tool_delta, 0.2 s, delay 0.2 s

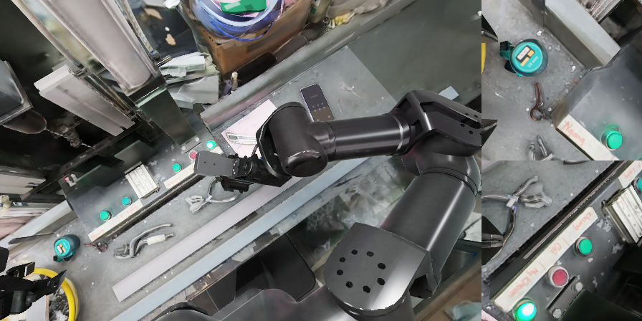R -57 653 88, -51 86 7, 13 0 99, 0. L -496 641 -161, 5 97 26, 98 0 -21, 78. Camera 759, 0 98 20, 100 0 0

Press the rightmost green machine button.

R511504502500503497500 L500500500500500500501
